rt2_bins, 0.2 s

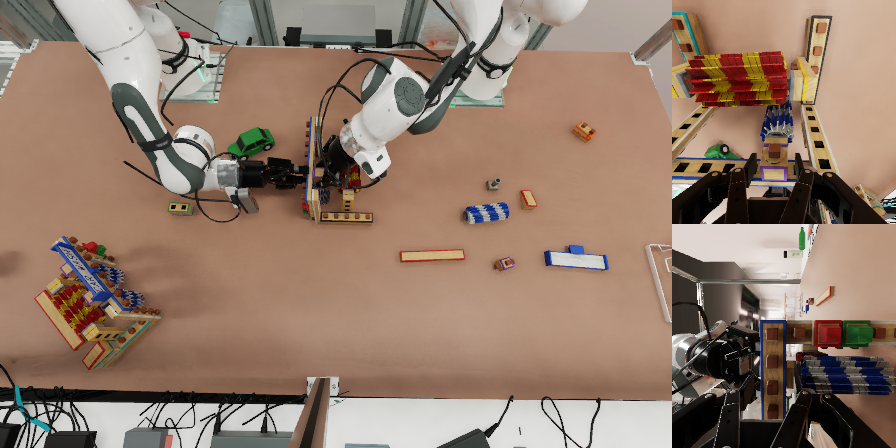R 444 -58 175, 0 100 0, 0 0 -100, 53. L 445 -21 179, -1 -48 -88, 100 0 -1, 53. Camera 839 24 935, -32 0 -95, -1 100 0

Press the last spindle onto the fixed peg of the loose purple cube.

0 128 128 128 128 128 128 99 128 129 130 128 128 128 100
